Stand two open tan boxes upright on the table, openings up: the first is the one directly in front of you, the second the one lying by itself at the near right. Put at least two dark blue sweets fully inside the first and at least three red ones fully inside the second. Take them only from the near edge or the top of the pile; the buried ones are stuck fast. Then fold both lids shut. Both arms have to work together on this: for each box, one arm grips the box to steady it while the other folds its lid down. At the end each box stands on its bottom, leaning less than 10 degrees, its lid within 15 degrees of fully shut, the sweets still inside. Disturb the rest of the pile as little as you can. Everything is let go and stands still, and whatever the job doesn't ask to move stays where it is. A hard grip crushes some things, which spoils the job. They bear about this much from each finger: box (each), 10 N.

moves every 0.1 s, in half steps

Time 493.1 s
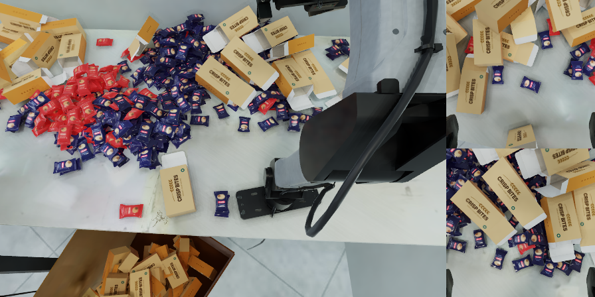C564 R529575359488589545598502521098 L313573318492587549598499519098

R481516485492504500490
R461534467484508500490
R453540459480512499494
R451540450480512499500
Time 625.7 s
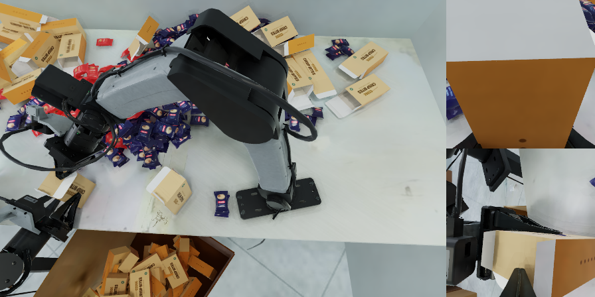C564 R413620294436559451513572568000 L409638291531522592595502468040

R504496499
R504496499
R504496499
R504496499
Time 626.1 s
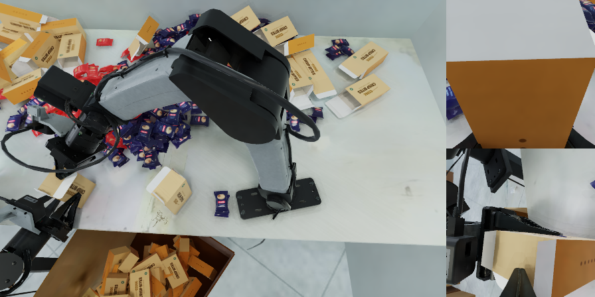C564 R413620294435558451512572569000 L409638291531522592595502468040

R504496499
R504496499
R504496499
R502498499
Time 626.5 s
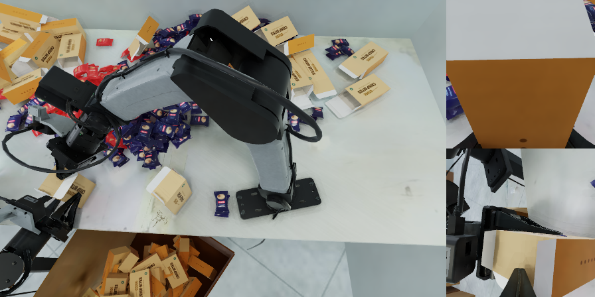C564 R413620294435558451512572569000 L410638291531522592595502467040

R502496501
hold
hold
hold
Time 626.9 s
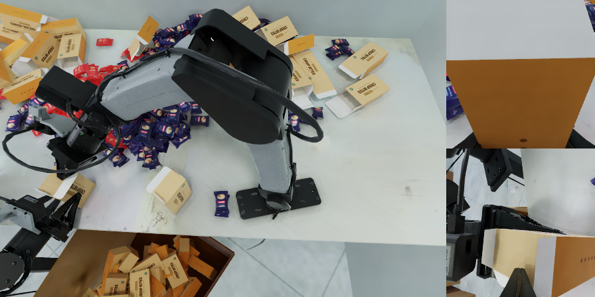C564 R414620293435558451512572569000 L410638291531522592595502467040

hold
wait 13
R510470501499500496500
R523444500499498489500
R521442499498498491500
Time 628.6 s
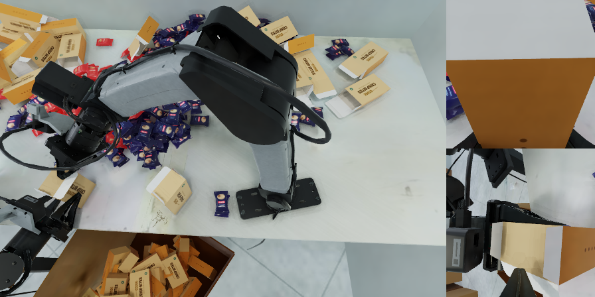C564 R415615293437559450514572569000 L410638291531522592595502467040

R528434511 L498500499500500500533
R540442521499496496500 L500500500500500500533
R543452526497496495500 L498500499500500500518
R537440532499498502540
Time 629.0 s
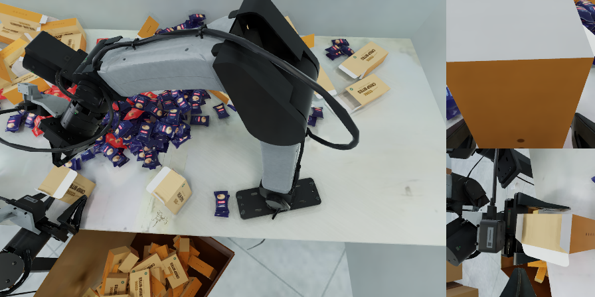C564 R420605296437560451514571569007 L410638291531522592595502467072

R533430533500500506540
R523442524500500506540
R513462514499498504533 L488500489501498502500
R506486502496496501525 L475502477501496504500
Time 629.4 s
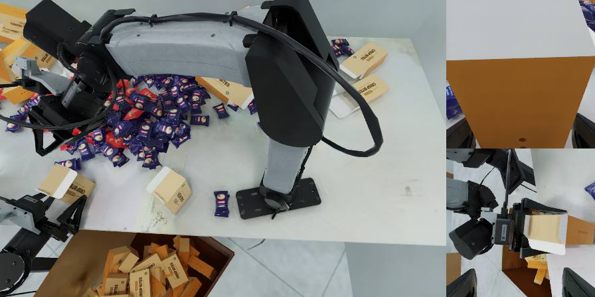C564 R423597300434559453512570570067 L409638291531522593595502468072

R502500499496496499509 L471500470501494504500
L470498463503496505500
L472498466503496505500
L475494469503496503500
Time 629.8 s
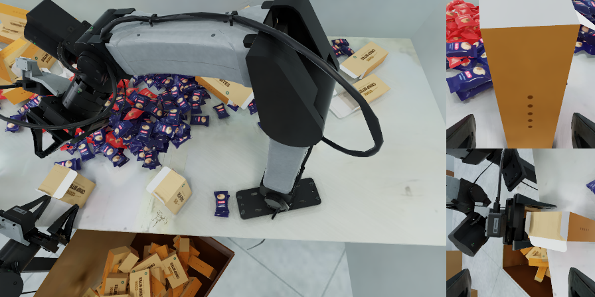C564 R424597300435559452512570570071 L406638285531523592594503467072

L475488471
R496500501 L470486472506498502500
R496502501 L468480473507498506500
R498506501 L469474477506500508500
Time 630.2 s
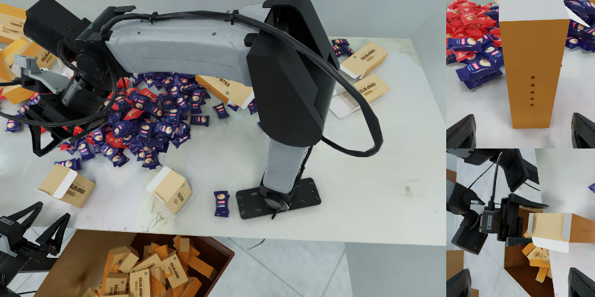C564 R424596300435558451511571570071 L403636280532524592594502467072

R498508501 L484460483507498506500
R498508501 L490450489507496506500
R498506501 L496446491509496504500
L495444488509496504500
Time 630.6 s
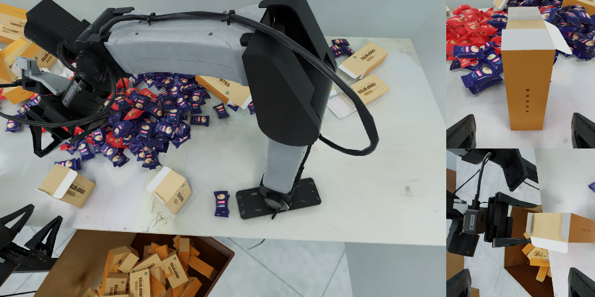C564 R423597300435558451511571569071 L404630277531524592595500468072

L490446489509498506500
L488448489509500506500
L487460495509500506500
L489462495509500506500
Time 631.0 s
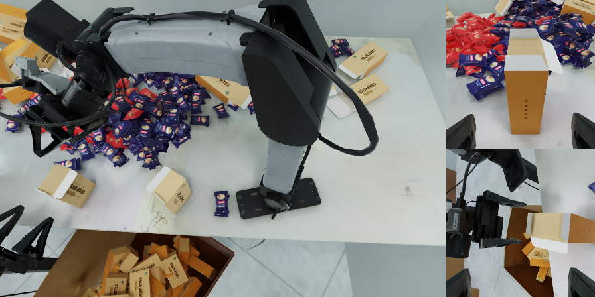C564 R423597300435558451511571569071 L403625276531524592595500468072

L495464495507500506500
L498462493507500504500
L500468494508502502500
L500472494507502504500
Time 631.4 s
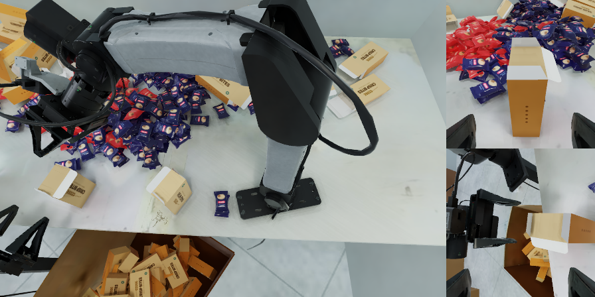C564 R423597300435558451511571569071 L403621275530524592595501469072

L502472494508502502500
L506468491506502500500
L509466490504502499500
L506470493506502500500
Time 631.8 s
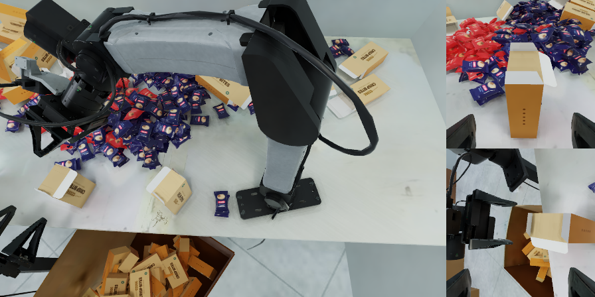C564 R423597300435558451511571569071 L403619274530524592595499470072

L503476495506502502500
L501482496507502504500
L501484496508502502500
L503484497506504502500
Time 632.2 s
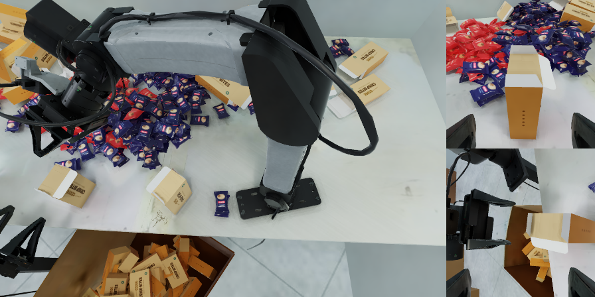C564 R423597300435558451511571569071 L403618274530524593595499470072

L503484497508504502500
L503486497506502502500
L502490499505502503500
L500496500
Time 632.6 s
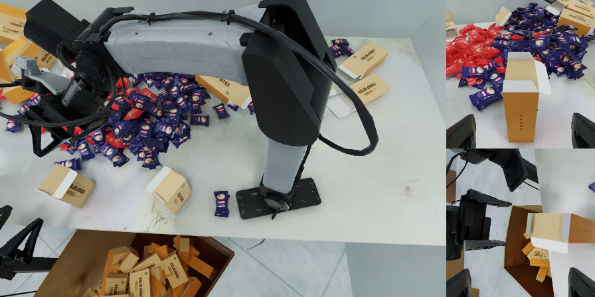C564 R423597300435558451511571569071 L404616274531522593595500469072

hold
hold
hold
hold
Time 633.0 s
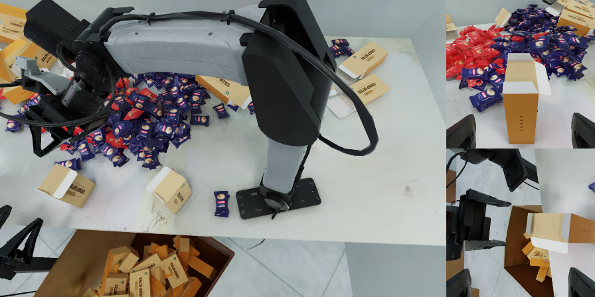C564 R423597300435558451511571569071 L404616274531521593595500468072

hold
hold
hold
hold
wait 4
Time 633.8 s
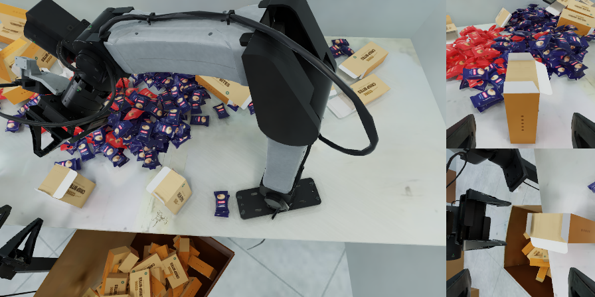C564 R423597300435558451511571570071 L404616274531521593595501468072

hold
hold
hold
hold
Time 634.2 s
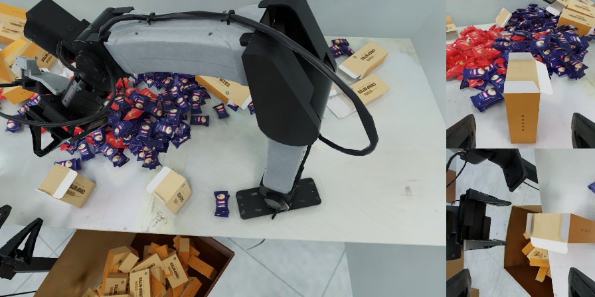C564 R423597300435558451511571570071 L404616274531521593595501468072

hold
hold
hold
hold
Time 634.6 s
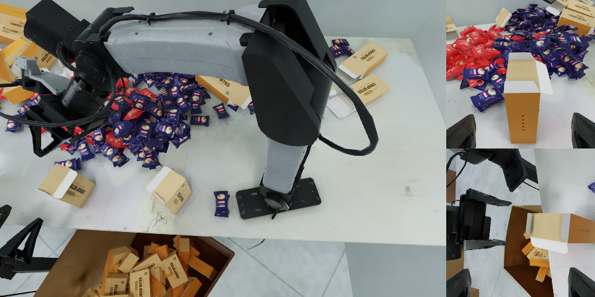C564 R423597300435558451511571570071 L404616274531521593595501468072

hold
hold
hold
hold
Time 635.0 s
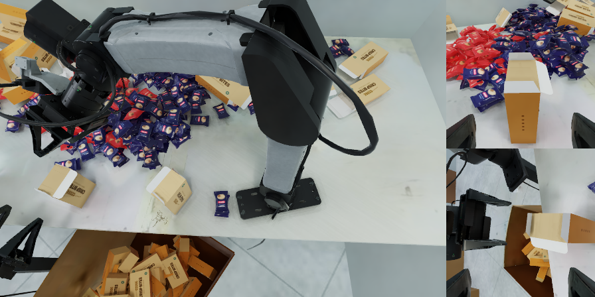C564 R423597300435558451511571569071 L404616274531521593595501468072

done
